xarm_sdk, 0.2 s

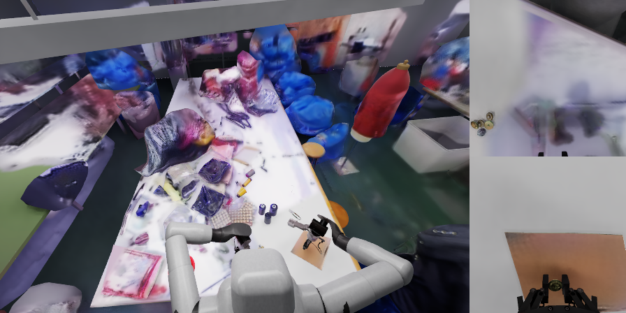R 306 -378 60, 0 0 -100, 70 -71 0, 17. L 298 19 80, 0 0 -100, -39 92 0, 25. Camera -42 59 1247, 70 -4 -72, -8 -100 -3
right.set_servo_cartesian([305.8, -377.6, 60.2, 180.0, -0.2, 44.6])
right.set_gripper_position(210)
left.set_servo_cartesian([297.8, 19.1, 79.8, 179.8, 0.0, -157.0])
left.set_gripper_position(297)

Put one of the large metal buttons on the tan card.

right.set_servo_cartesian([301.0, -410.9, 61.2, 179.5, 0.0, 44.7])
right.set_gripper_position(0)
left.set_servo_cartesian([303.3, -13.0, 71.9, 179.8, 0.0, -160.0])
left.set_gripper_position(299)
